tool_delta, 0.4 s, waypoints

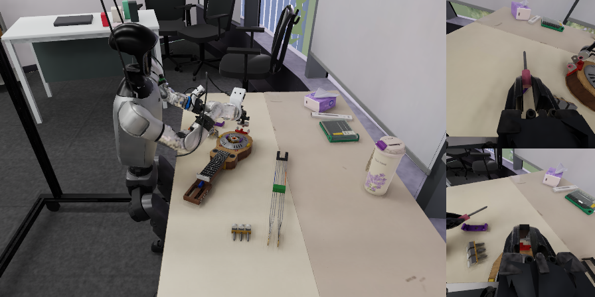R 78 642 1115, 40 49 77, 90 -4 -44, 16. L -47 700 1238, 88 43 19, 29 -17 -94, 15. Camera 768, 0 59 81, 100 0 0

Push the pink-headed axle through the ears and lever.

R500500500500500500484 L496553513455494537485
